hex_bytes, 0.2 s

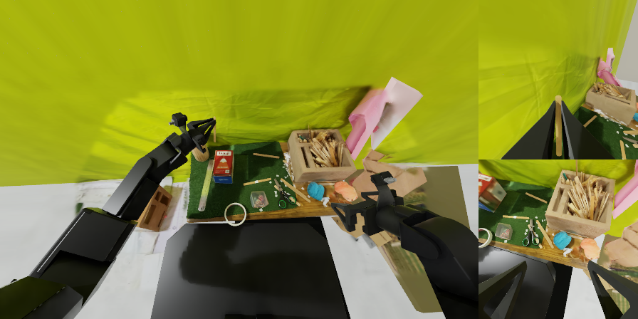R 312 431 112, -18 79 59, 96 0 29, 99. L -90 367 352, 69 -7 72, 72 3 -69, 8. Base. Camera 605, 0 87 50, 100 0 0

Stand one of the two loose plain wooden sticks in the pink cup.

8008008008008008000268236F674B88085C7B9F64800800800
